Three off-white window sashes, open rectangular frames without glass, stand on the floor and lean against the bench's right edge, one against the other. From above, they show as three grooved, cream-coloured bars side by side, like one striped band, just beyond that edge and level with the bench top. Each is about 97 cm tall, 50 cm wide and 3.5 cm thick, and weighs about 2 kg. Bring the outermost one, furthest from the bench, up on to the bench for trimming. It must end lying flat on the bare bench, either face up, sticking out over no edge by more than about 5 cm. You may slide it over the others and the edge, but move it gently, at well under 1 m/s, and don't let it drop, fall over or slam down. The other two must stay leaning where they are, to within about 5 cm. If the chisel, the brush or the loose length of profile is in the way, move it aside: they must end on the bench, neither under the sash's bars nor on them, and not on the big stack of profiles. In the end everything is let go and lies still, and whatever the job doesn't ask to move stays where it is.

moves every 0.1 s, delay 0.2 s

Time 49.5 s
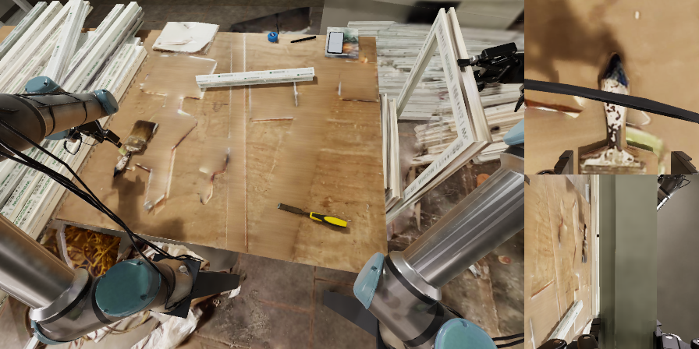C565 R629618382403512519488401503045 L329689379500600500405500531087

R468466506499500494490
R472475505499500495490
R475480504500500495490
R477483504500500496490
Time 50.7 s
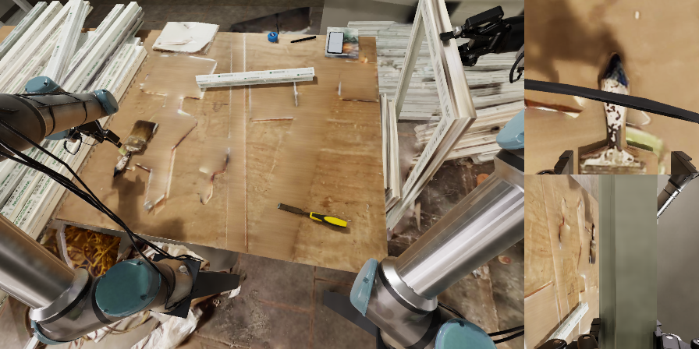C565 R609603386405525518475403505045 L329689379500600500405500531087

R475499504500500494490
R475500505500500494490
R475500505500501494490
R475500505500501494490
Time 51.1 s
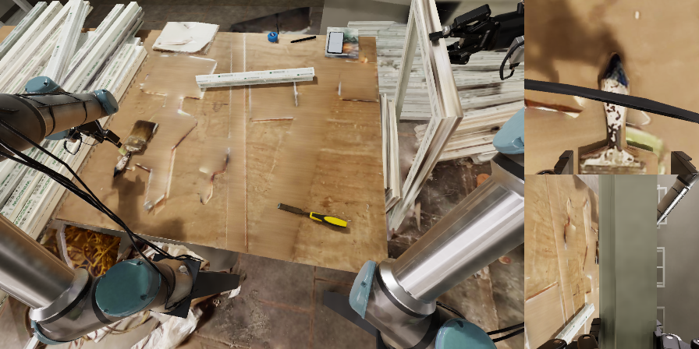C565 R603603387406530517471405506045 L329689379500600500405500531087

R475501504500501494490
R475501504500500494490
R475502504500500494490
R475502504500500494490
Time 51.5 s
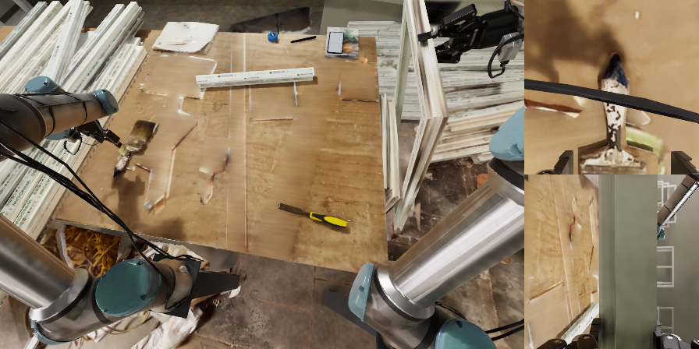C565 R598604388408534517466406506045 L329689379500600500405500531087

R474503504500500494490
R474503504500500494490
R477502503500500494490
R478502503500500494490
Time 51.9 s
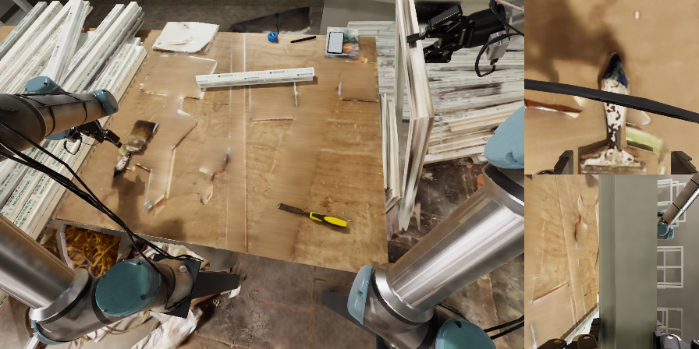C565 R592605389410539517462408507045 L329689379500600500405500531087

R478503503500500494490
R478504504500500494490
R477504504500500494490
R476505504500500494490
